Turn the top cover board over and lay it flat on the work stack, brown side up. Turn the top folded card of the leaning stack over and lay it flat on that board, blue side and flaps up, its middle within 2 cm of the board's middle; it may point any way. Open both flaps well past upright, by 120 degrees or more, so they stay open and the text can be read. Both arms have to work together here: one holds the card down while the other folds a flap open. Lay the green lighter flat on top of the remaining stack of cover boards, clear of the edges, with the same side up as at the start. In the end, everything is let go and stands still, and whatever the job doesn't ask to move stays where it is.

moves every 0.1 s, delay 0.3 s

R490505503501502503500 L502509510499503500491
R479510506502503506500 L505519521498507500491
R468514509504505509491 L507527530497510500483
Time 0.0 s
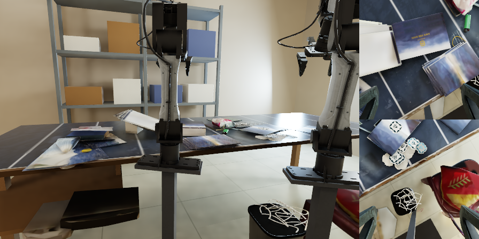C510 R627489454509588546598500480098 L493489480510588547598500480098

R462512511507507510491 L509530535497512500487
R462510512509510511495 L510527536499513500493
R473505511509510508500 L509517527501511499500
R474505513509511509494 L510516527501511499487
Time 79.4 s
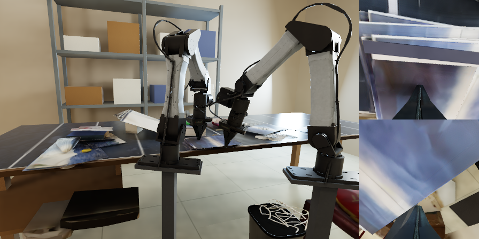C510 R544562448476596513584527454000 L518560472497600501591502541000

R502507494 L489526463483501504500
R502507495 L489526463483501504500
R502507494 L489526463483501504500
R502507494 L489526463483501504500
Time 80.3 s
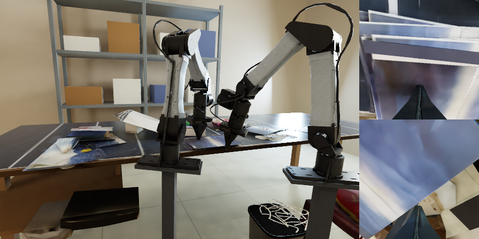C510 R545564448477596516584527453000 L518560472497600501591502541000

R501502498 L489526463483501504500
R501501499 L489526463483501504500
L489526463483501504500
L489526463483501504500
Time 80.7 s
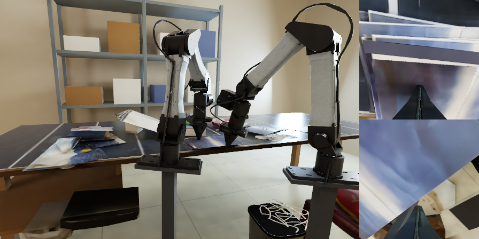C510 R545564447478596515584527453000 L518560472497600501591502541000

R500500501 L489526463483501504500
R499500502 L489526463483500505500
R499500504 L489526463483500504500
R498499505 L489526463483501504500
R497497507 L489526463483501504500
R496496508 L489526463483501505500
R496496509 L489526463483501504500
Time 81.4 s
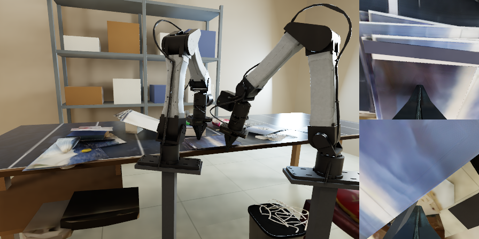C510 R545565447479597515584526453000 L518560472497600501591502541000

R497496509 L489526463483501504500
R497496510 L489526463483501504500
R496496512 L489526462483501504500
R496496513 L489526463483501504500
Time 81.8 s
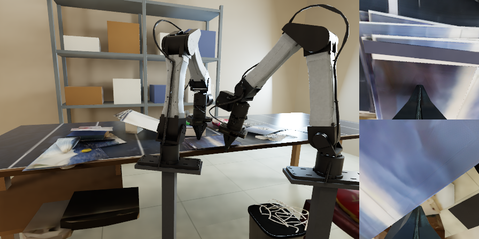C510 R544565448479597514584525453000 L518560472497600501591502541000

R495496515503499502500 L489526463483501505500
R495495515504499502500 L489526463483501505500
R495495515504500502500 L489526463483501504500
R495495515504500502500 L489526463483501504500
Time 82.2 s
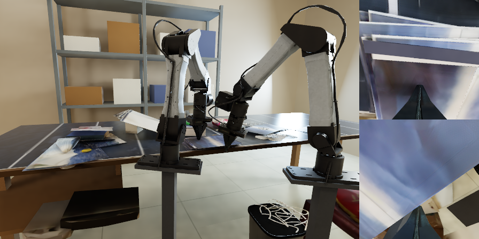C510 R544566448480597512585523453000 L518560472497600501591502541000

R495495515504500502500 L489526463483501504500
R495495515505500503500 L489526462483501505500
R495495515505500503500 L489526463483501505500
R495495515505500503500 L489526463483501504500
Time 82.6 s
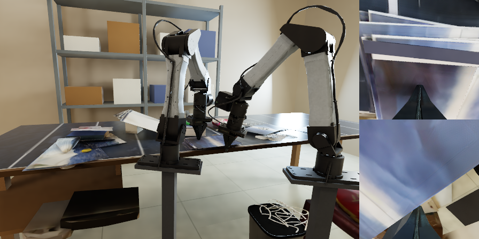C510 R544566448480597511585523453000 L518560472497600501591502541000

R495495515505500503500 L489526463483500504500
R495495515505501502500 L489526463483501504500
R495495515505501502500 L489526463483501504500
R495495515506501502500 L489526463483501504500
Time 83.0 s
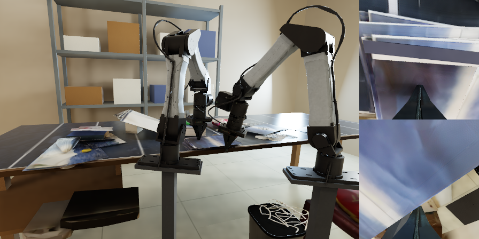C510 R544566448480597510585523453000 L518560472497600501591502541000

R495495515506501502500 L489526463483501505500
R495495515506501502500 L489526463483500505500
R494490516507501504500 L489526463483501504500
R493485518509501505500 L489526463483501504500
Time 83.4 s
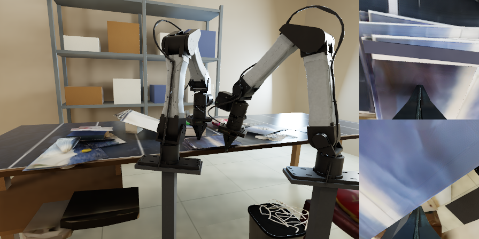C510 R545566447480597510585522453000 L518560472497600501591502541000

R493480519510501506500 L489526463483501504500
R493474521511501507500 L489526463483501504500
R494469522513501508500 L489526463483501504500
R495464524514501509500 L489526463483501504500
R497468521521503509500 L489526463483501504500
R498474519526504509500 L489526463483500505500
R499479516532506509500 L489526463483500504500
R500481513533508508500 L489526463483501504500
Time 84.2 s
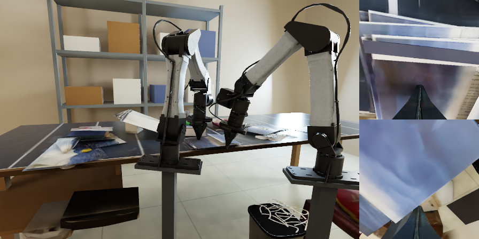C510 R545562448477597512585526454000 L518560472497600501591502541000

R501482514533509508500 L489526463483501504500
R501481514532509510500 L489526463483501504500
R502478516530508511500 L489526463483501504500
R504476517529507511500 L489526463483501504500
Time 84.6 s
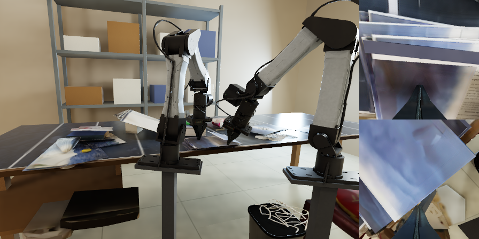C510 R547559449472589537581542460000 L518560472497600501591502541000

R513470521520505509500 L489526462483501505500
R522466522512503506500 L489526463483501504500
R519470518507501504500 L489526463483501504500
R523480513497497500500 L489526463483501504500
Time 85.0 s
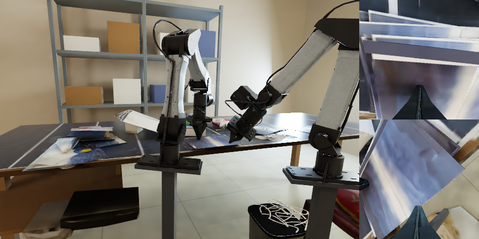C510 R550556452469573561575558468000 L518560472497600501591502541000

R524491509489493497500 L489526463483501504500
R523494507487492497500 L489526463483501505500
R524503503486491497500 L489526463483501504500
R524514499483489496500 L489526463483501504500
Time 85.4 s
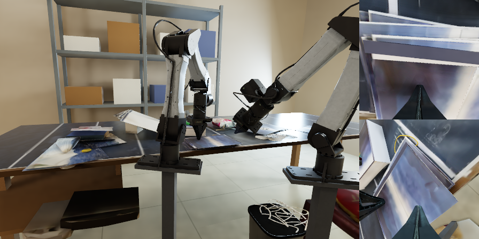C510 R559548461472570565572561466000 L518560472497600501591502541000

R520517497484490497500 L489526463483501504500
R519522497486491498500 L491519472488501503500
R516525495489490499500 L494512481493502501500
R507512493488496499500 L497507490497503499500
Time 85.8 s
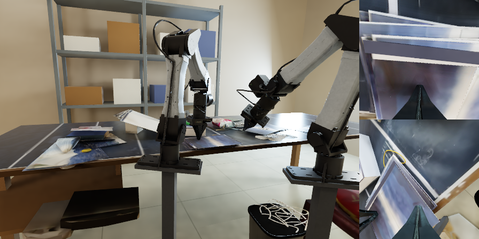C510 R569549466473578557574555460000 L518560472497600501591502541000

R498494493488502499500 L500501498501503498500
R488475494487508500500 L502491487501503499500
R486471492485513499500 L505480477501503499500
R489486490482516498500 L511481465503503498500
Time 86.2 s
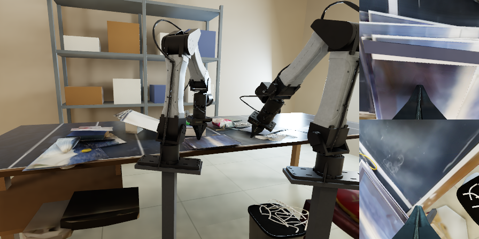C510 R576555467475586545576546455000 L518560472498600501591502541000

R490501488480516497500 L515483459506501498500
R490511489480516496500 L514490456508499499500
R494510489484513497500 L508494471507497500500
R493505493487512497500 L508495477509496500500
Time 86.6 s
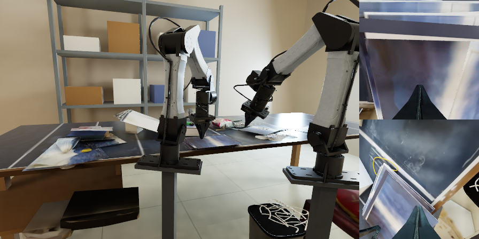C510 R570545471479588542572543445000 L521557466500600504593499537000

R492502495488513497500 L510495478512495500500
R487502499487513497500 L513496469514497499500
R490503496489511498500 L509495479512496499500
R489504496487513497500 L508497482512494498500
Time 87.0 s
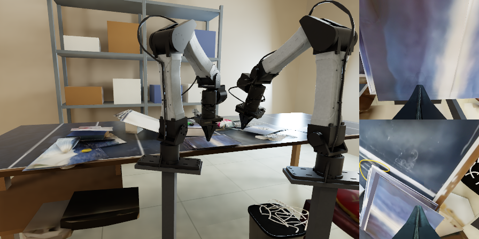C510 R567548471486594531565533432000 L527556453501600508594496534000

R486505497484515496500 L510501481513493499500
R486503497486513496500 L508501482512495499500
R484505496484515496500 L503507496509494499500
R486505494481518495500 L497513511507492498500
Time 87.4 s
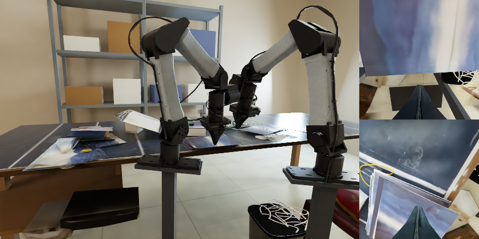C510 R561548476491597523557524421000 L533557441502598518595492531000

R481505498479520494500 L496514515506494499500
R480506497478521494500 L496512515505496499500
R489505486481515494500 L498504513505498499500
R494508477483512495500 L499500511505499499500
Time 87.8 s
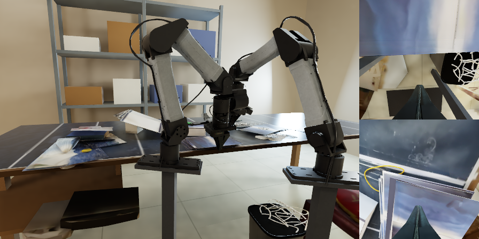C510 R554549482494599516547517413000 L534560437502598521594491533000

R496511472485508496500 L498498509505499500500
R492512477487507497500 L496498508504499501500
R492511480490505498500 L495499507504499502500
R493510481491503498500 L494499507504499502500
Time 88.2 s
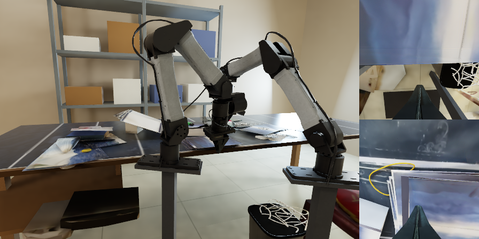C510 R549551486499600506534506406000 L534563439503598522593489535000

R495507481492502498500 L495499506503500501500
R496508482493501498500 L496499504
R495510482493501498500 L498498502
R495510483494501498500 L501497501
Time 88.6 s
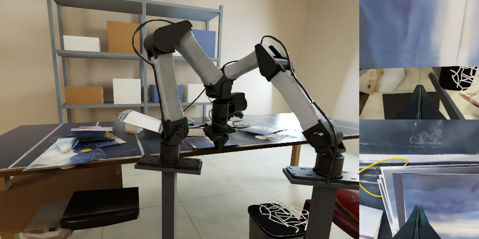C510 R546555484500600502530502405000 L533563440502597524593489535000

R495511483494501498500 L501498500
R496511483494501498500
R499510483494501498500
R501508483493501498500
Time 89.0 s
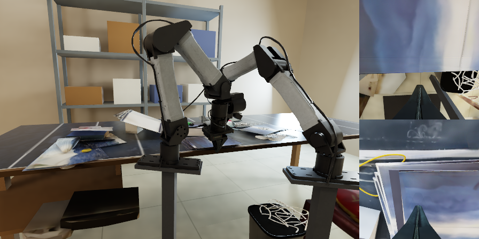C510 R545556484500600501530501405000 L532563440502597525593489535000

R501507483493501498500
R501506484493501498500
R501506484493501498500
R502505485494500498500
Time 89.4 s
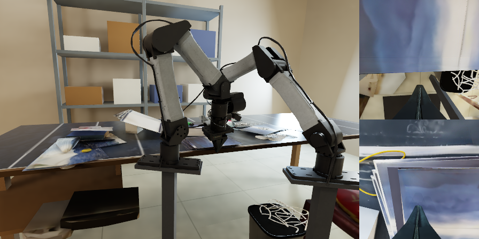C510 R544557483500600501530501405000 L532563440502597525593489535000

R502503487495500498500
R502501491497500499500
R502499496
R501499498
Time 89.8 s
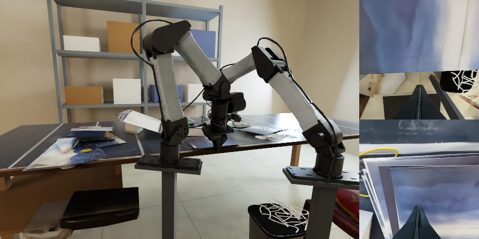C510 R544559481501600498529498404000 L532563440502597525593489535000

R501498500
R500497502
R500497502
R500496502
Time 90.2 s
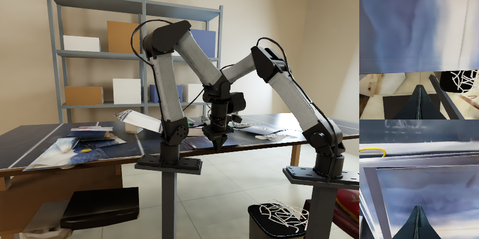C510 R544560479502600495529495405000 L533563440502597525593489535000

R500497502
R500497502
R499496502
R499496503
R499496503
R499496503
R499496503
R499496503
R499496502
R499497502
R499498502
hold
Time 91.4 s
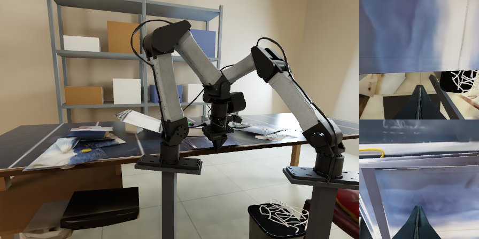C510 R544560479502600495529495405000 L533563440502597525593489535000

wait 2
R505500502500499499500
R510500504
R509505504
R508509503
R508515497497499498500
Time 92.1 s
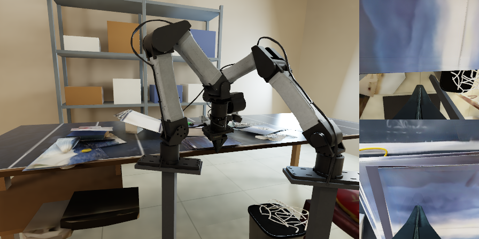C510 R544559479501600496530496405000 L533563440502597525593489535000

R508521490494498497500
R510524487492498495500 L504500505
R511529484491499495500 L508500509500499500500
R512533482489499494500 L507500511
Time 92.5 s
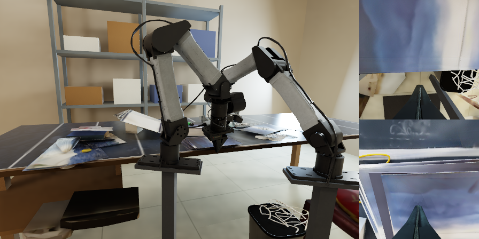C510 R546560480501600496530496405000 L533563440502597525593489535000

R513537479487499493500 L507498513
R514537479488499493500 L506497510
R515541476486499492500 L506497509
R516545474484499491500 L505498508
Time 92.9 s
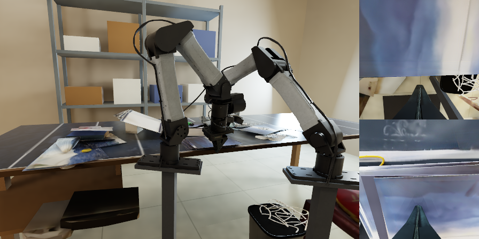C510 R546561479502600495531495405000 L533563442501597525593490536000

R517548471483499490500 L505498508
R518548471483500490500 L505497507
R518548471483500490500 L505497508
R518548471483500490500 L504497509
